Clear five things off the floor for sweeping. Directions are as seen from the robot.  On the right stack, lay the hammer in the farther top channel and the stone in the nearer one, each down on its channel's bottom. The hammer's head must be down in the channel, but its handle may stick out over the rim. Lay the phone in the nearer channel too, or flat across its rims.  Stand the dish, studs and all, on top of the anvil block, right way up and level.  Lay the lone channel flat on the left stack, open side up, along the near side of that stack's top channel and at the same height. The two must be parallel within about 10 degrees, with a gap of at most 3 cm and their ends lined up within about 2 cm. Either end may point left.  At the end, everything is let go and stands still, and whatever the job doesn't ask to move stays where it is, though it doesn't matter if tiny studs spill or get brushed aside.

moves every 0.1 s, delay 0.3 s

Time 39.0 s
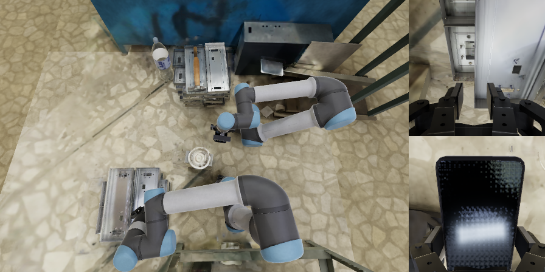C573 R526748336505598518403501523071 L435726230499587550400500498026

R491462552500548500490
R493465553500548500490
R494467552500548501490
R496472551501548501490
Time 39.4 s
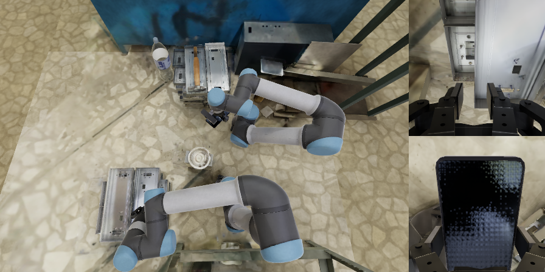C573 R521731357515598511439500579071 L435726230499587550400500498026

R497476550500548501490
R499483549500548501490
R500487548500548501490
R502494547500548500490
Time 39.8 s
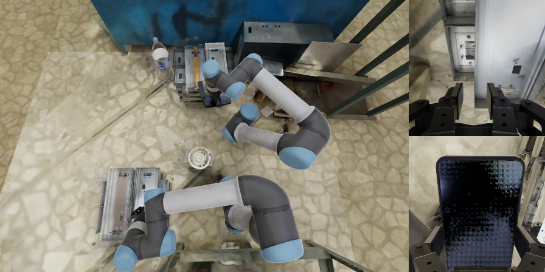C573 R519721375517598502494499600071 L435726230499587550400500498026

R503497546500548500490
R504501546500548500490
R504502546500549500490
R504506546500548500490
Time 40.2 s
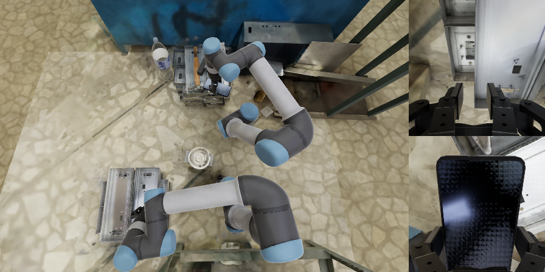C573 R520717392515599492552499586071 L435726230499587550400500498026

R504509546500548500490
R504513543500543501490
R503515540499538501490
R502519527499524501490
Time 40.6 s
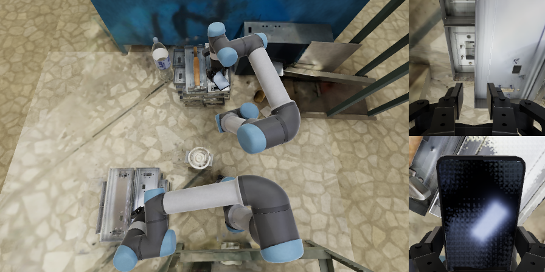C573 R522719408508599486591498541071 L435726230499587550400500498026

R501522516499513501490
R501515505500504501490
R500507503
hold
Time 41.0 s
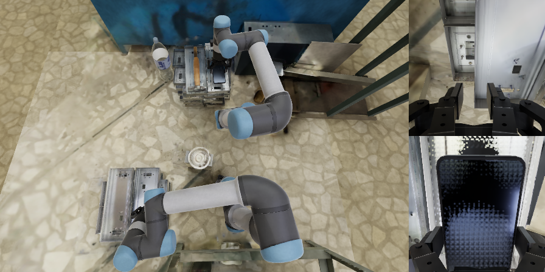C573 R522725419502599483600500507071 L435726230499587550400500498026

hold
hold
hold
R499511500
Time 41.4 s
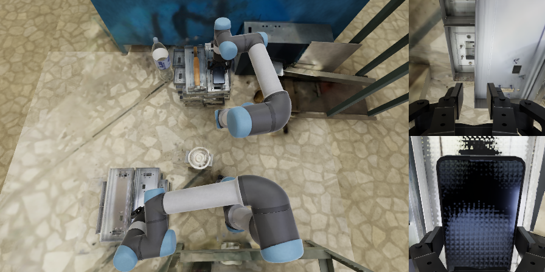C573 R522726420501599483600500506071 L435726230499587550400500498026

R499521500
R499530500
R500532500
R500526499
R500519499
R499508500499500499514
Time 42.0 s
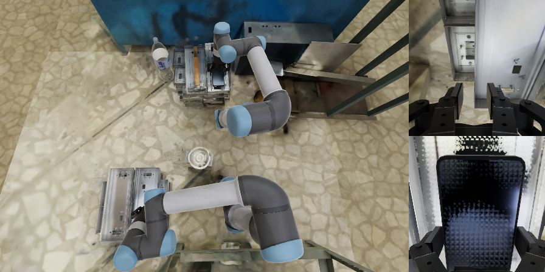C573 R522735420501599483600500505071 L435726230499587550400500498026

R499504500499500499514
R500501500499500500514
R500501499500500500509
hold
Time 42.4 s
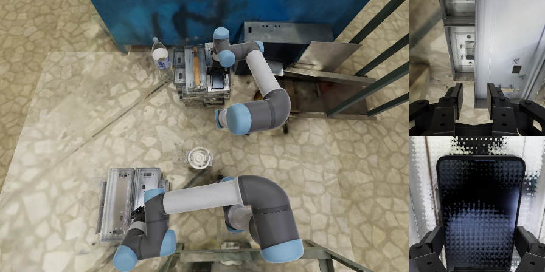C573 R522739420501598483600500505076 L435726230499587550400500498026

hold
hold
hold
R500490500
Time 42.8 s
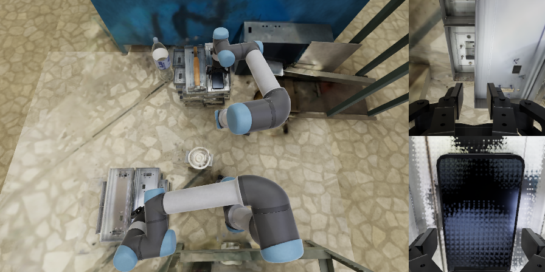C573 R522740420501598483600500505085 L435726230499587550400500498026

R500480500
R500463501
R500454501
R504454489502493493500
R508462477504486486500
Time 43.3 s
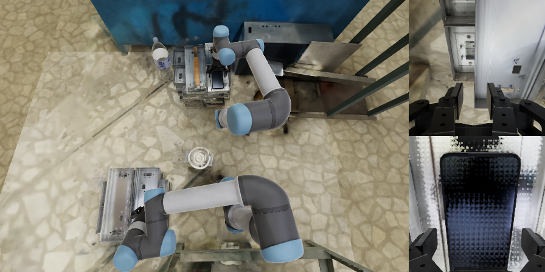C573 R522734420501598482600499505085 L435726230499587550400500498026

R514475460507475475500
R517481453508470471500
R520489446509465468500
R521492445508465469500
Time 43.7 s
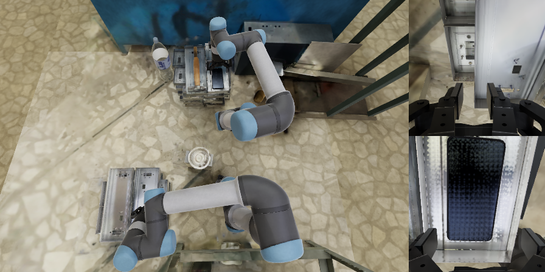C573 R524721414514598486598488516085 L435726230499587550400500498026

R522496443509463470500
R523497443509462472500
R525499444510462476500
R527500445510462480500
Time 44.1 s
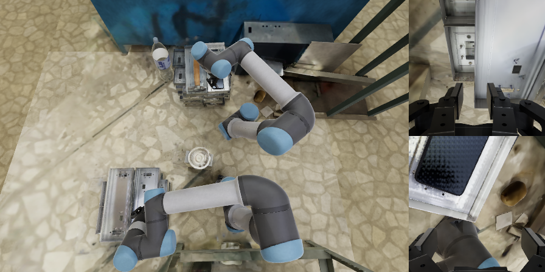C573 R532717393555582514566447553085 L435726230499587550400500498026

R528501449510464486500
R529502452509466490500
R529502457508470496500
R530503458507471500500
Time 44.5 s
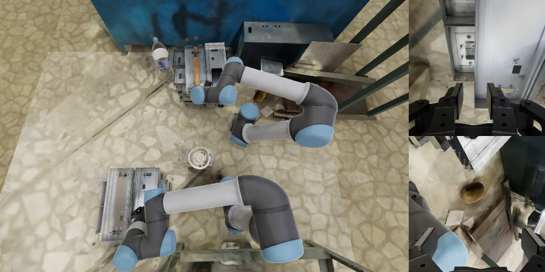C573 R540716375561564547525429566085 L435726230499587550400500498026

R532503462505473505500
R533504465504475507500
R535505470501476509500
R535506473500476510500
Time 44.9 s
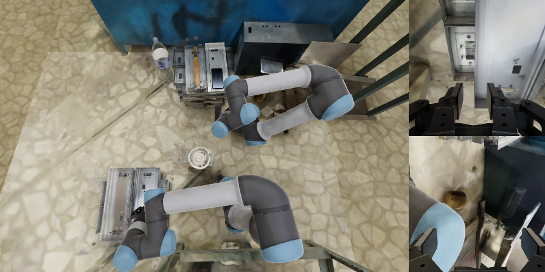C573 R552717358537556575494421561085 L435726230499587550400500498026

R537508478498476510500
R538509481497476510500
R541511488497474508500
R542512493498473506500
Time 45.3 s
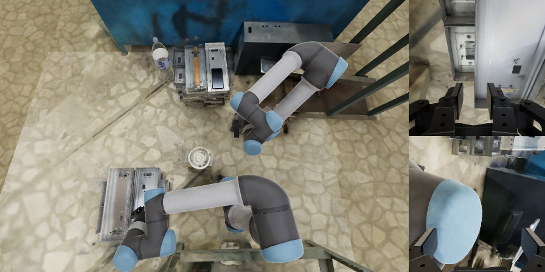C573 R565720348506558582486420558085 L435726230499587550400500498026

R544516504500472504500
R545519510502471503500
R546523521502471503500
R545525527502472503500
